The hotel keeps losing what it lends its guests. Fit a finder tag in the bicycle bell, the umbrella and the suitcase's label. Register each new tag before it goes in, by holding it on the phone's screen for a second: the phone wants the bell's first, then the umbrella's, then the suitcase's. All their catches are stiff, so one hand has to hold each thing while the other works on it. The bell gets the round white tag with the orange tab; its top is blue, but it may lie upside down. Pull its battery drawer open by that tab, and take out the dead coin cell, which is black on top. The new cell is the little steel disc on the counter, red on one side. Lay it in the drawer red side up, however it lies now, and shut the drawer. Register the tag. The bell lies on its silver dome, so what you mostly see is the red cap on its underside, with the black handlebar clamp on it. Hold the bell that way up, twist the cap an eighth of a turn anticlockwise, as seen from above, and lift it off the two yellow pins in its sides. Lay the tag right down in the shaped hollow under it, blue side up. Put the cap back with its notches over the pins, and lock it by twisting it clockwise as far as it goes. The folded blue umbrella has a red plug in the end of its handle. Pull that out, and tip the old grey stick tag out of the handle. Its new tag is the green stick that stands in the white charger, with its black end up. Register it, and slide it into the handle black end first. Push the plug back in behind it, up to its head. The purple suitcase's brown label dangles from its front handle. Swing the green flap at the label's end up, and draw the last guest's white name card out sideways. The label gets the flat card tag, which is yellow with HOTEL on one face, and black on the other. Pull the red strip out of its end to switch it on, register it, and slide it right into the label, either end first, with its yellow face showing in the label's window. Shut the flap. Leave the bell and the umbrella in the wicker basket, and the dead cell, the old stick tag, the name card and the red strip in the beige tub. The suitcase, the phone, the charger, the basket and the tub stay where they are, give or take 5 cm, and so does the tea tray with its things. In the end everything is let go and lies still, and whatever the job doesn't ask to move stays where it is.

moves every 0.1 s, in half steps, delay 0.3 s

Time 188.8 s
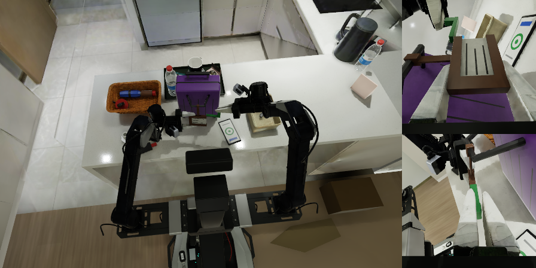C563 R516714388405530511523540588006 L492732385600500503502591459058

R497496498499498502504
R496496495
R499498494
R499500494
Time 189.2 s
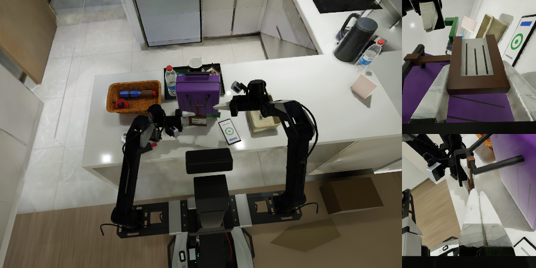C563 R514712389405529513524538589000 L492732385600500503502591459058

R499500494
R499500494499498502532
R499500494500498500532
R499498497500498500522
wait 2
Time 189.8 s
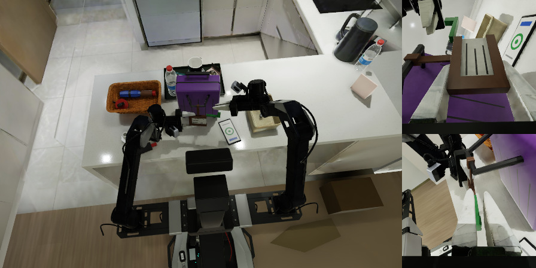C563 R514712389405529513524539589019 L492732385600500503502591459058

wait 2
R513510491500496500500
R523518486498492499500
R525520490496496500500
R523518493496496500500
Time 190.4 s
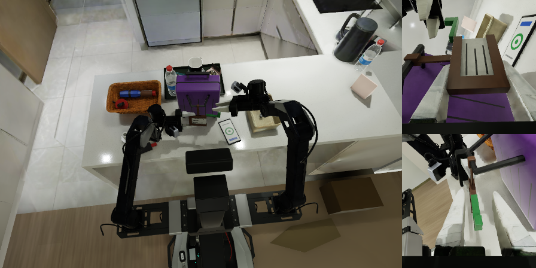C563 R514712388405529511522538590032 L492732385600500503502591459058

R518514490498494499500
R517514492498494499500
R512508496
R512508496497496501500
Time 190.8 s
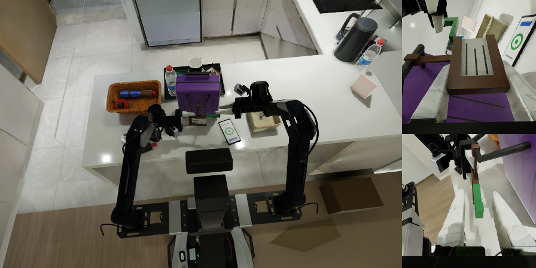C563 R518715386404529506518539591032 L492732385600500503502591459058

R511510493
R514512497498496499500
R512510496
R508506498
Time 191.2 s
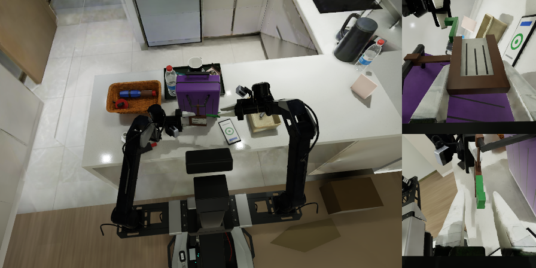C563 R520716384404529503514539591032 L492732385600500503502591459058

hold
hold
hold
R494504501
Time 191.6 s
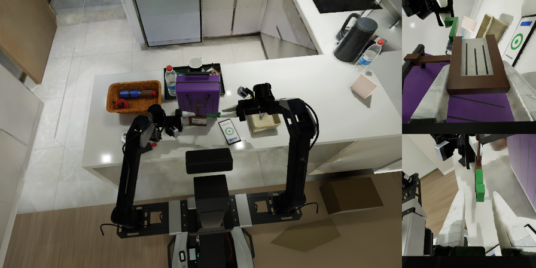C563 R522718384404529501513539591032 L492732385600500503502591459058

R490506501497500501500
R486510500
R484512499
R484512499
R488510500
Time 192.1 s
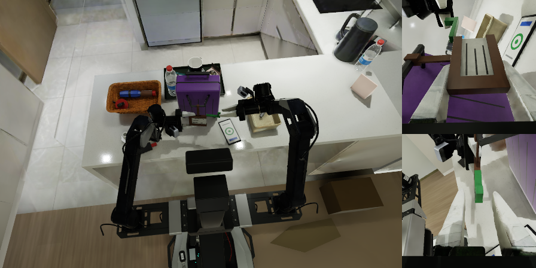C563 R522718385404529501513539591032 L492732385600500503502591459058

R493508500498500499493
R496506500498500499493
R498504499498500499486
R498502499498500499486
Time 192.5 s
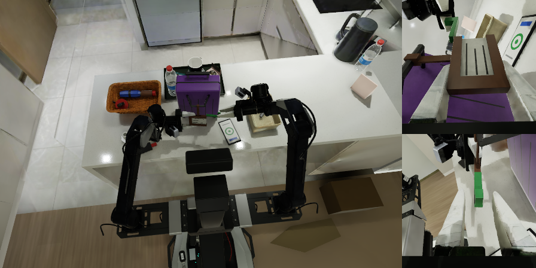C563 R519719384404528501512540591030 L492732385600500503502591459058

R498502499498500499488
R498502499498500499491
R498502499500500500493
R498502499500500500494
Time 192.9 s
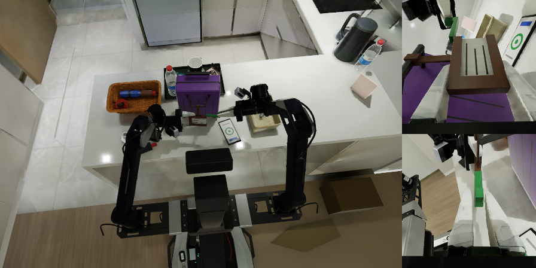C563 R519719384404529501513540591013 L492732385600500503502591459058

R498500499499500502495
R498500499500500500495
hold
hold
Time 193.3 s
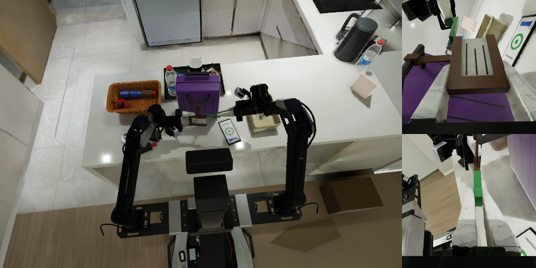C563 R519720384404529501513540591010 L492732385600500503502591459058

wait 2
R489478510502502504491
R481458519505504508491
R473456521506502509491
R468462520509502508490
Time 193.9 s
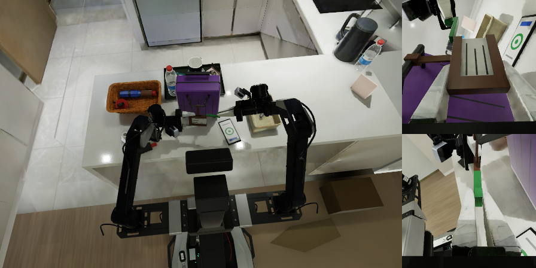C563 R519719385404529501513541590010 L492732385600500503502591459058

R477476514506500506491
R490490505
R496496502
R497498501
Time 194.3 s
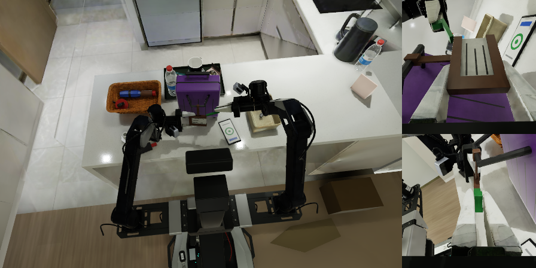C563 R515714388403524504514541590010 L492732385600500503502591459058

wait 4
R499500502500500500523
R499500502500500500523
R502500501500500500518
R508500503
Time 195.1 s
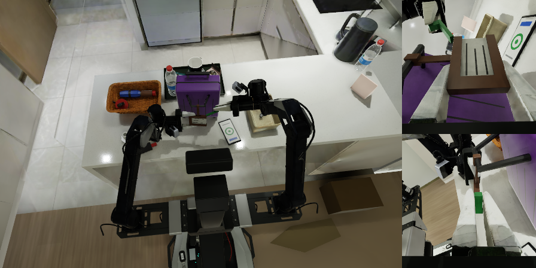C563 R514713388403524504513540591012 L492732385600500503502591459058

R506500502
R504500500
hold
R525492502
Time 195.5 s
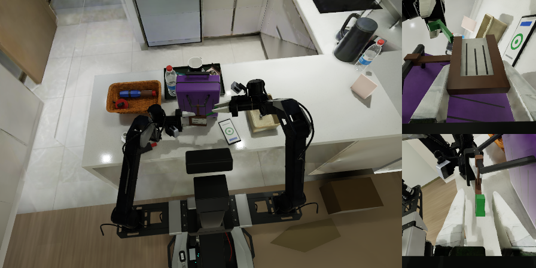C563 R513713388403523503512540591031 L492732385600500503502591459058

R549486501501502498500
R536514492500506504500
R508542479501506510500
R492560469497502508500
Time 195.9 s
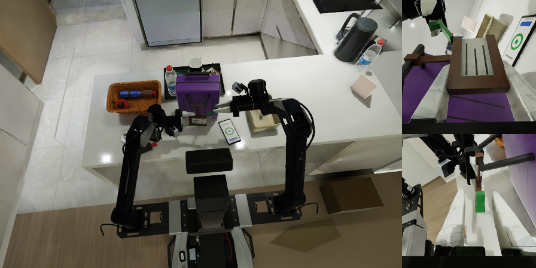C563 R516713387403524502512540591031 L492732385600500503502591459058

R485566467496500507494
R484552476500502507494
R483546478500502507500
R486542481500502504500
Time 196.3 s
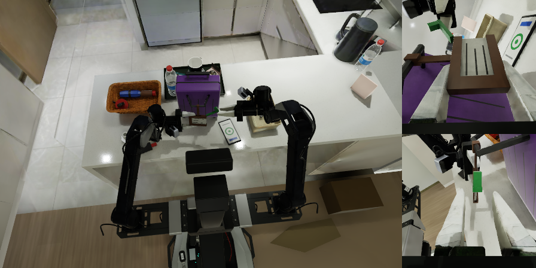C563 R519718385402518507514540591031 L492732385600500503502591459058

R490532486
R490524489499502502500
R488518493
R488518493501502503500
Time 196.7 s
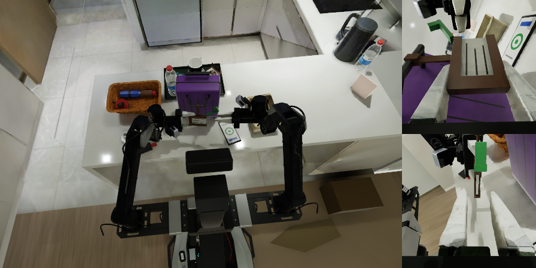C563 R516726382401514508513540591026 L492732385600500503502591459058

R490516494
R489512495
R484506499
R483502501
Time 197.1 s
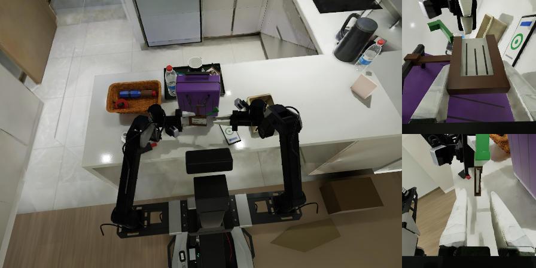C563 R515728381401512509513540591026 L492732385600500503502591459058

R490502501
R494500501
hold
hold
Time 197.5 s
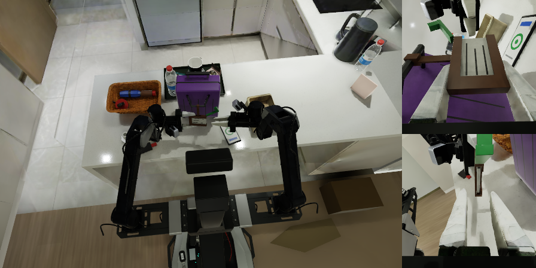C563 R513730380401512509513541590026 L492732385600500503502591459058

R481504504502500501500
R467506507
R467506503503500499500
R473504502
R476502501
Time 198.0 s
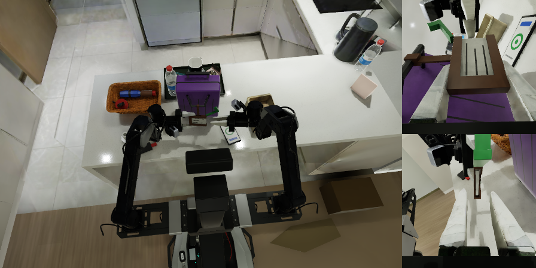C563 R511730381401511509513540591026 L492732385600500503502591459058

R477504502
R480504502
R483504501
R483502501
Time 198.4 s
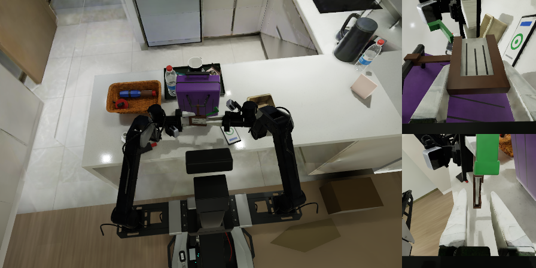C563 R506730382401512510513539591026 L492732385600500503502591459058

R483504501
R485502502
R493502500498500499474
R497502501498500499474
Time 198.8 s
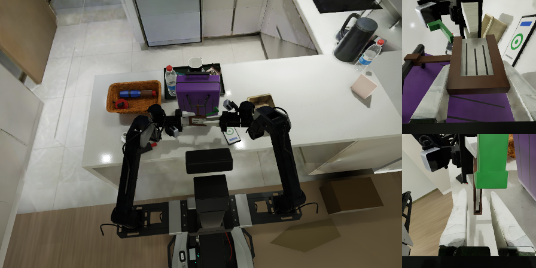C563 R503731382401512510513539591026 L492732385600500503502591459058

R499502502500500500487
R499500502
hold
hold
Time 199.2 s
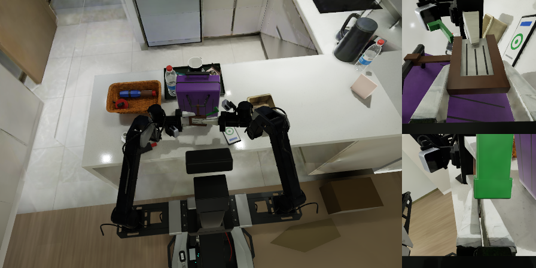C563 R501731382401512509513540591003 L492732385600500503502591459058

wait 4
R520496498
R543494496
R556494493
R563494495
R561496494
R558496494
R541498495
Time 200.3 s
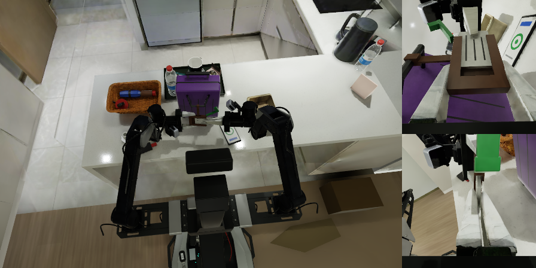C563 R507731381401512509513539591004 L492732385600500503502591459058

R534498495
R529498495
R529498495
R525498494
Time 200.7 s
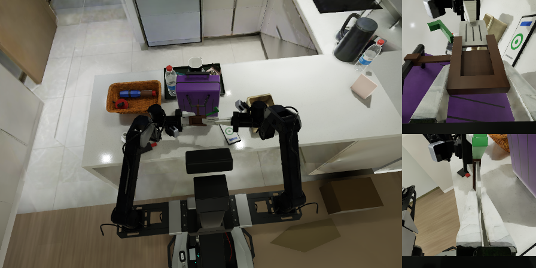C563 R516730381401511509513539591004 L492732385600500503502591459058

R519498496
R518498495
R516498494
R518500495
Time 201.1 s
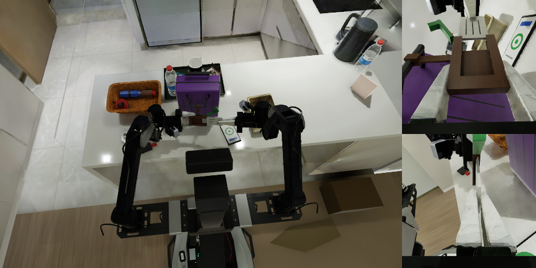C563 R521730380401512509513539591004 L492732385600500503502591459058

R518500495
R512500496
R507498497
R503498495
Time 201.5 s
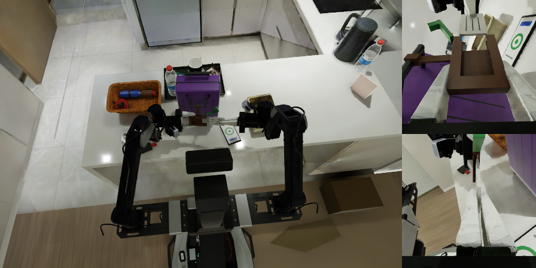C563 R524730380401512509513539591004 L492732385600500503502591459058

R502498497
R502498497
R502500497
hold
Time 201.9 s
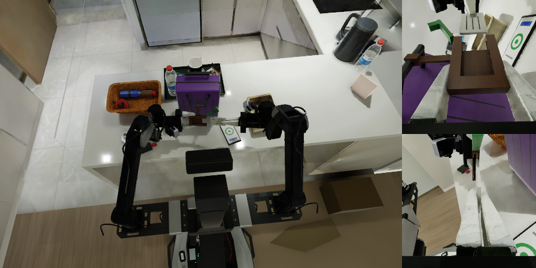C563 R525730380401512510513539591004 L492732385600500503502591459058

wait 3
R506498509491508499497 L501504510513496501490
R513498520483516497497 L499506521527490503490
R529498537468528494497 L498506525529490502490
R539500543455536493497 L498504522529490502490
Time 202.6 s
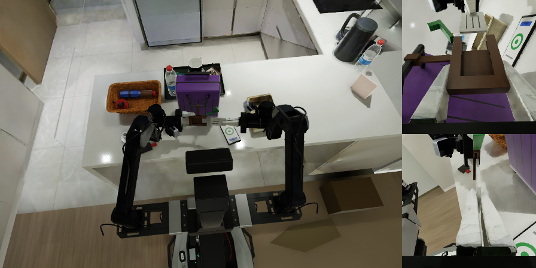C563 R525730379401512510514540590004 L492732385600500504502592461058

R555502547448546493497 L497502524531488503490
R563504547445550494497 L494502525530488505490
R572508536443554497497 L494502525527490503490
R576512527443556500497 L493500522525492502490
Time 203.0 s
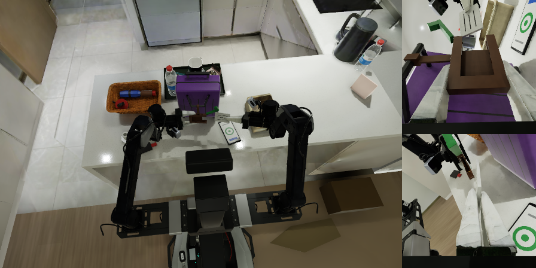C563 R531730386405520525533561572004 L492733389599500511502598480058

R577512528448558500497 L495502516515494502529
R576512534450558501497 L495500508504496500529
R571512541451558502497 L494500506500498500524
R570510547452560501497 L491500506500498500506
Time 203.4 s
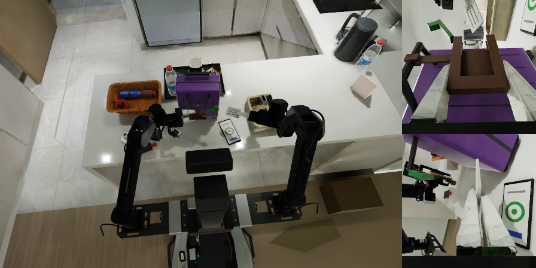C563 R544732393420537548553581526004 L492733393599500516500600498059

R569508548456562503497 L467500500
R569504548458564502497 L444498495
R573500542465568504497 L418502491497496501500
R575494535470568502497 L405502489494494501500
